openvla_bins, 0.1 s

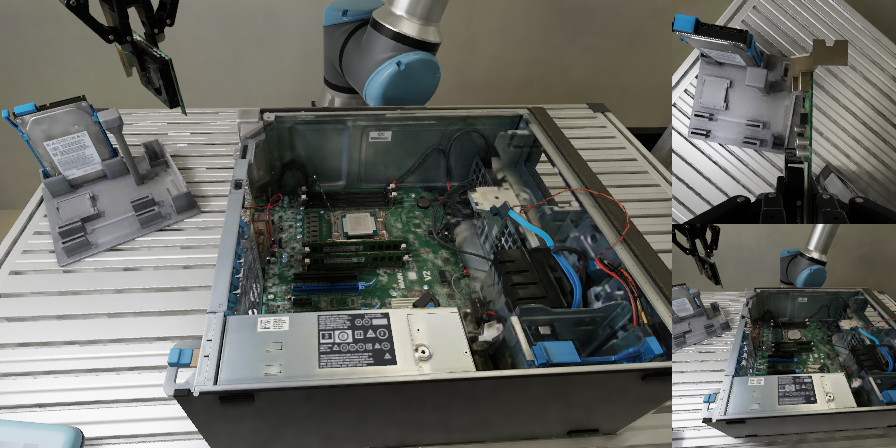R -239 -211 513, -1 68 73, 75 -48 46, 21. Camera 485, 1 -69 -72

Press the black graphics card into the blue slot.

146 133 115 129 117 116 0
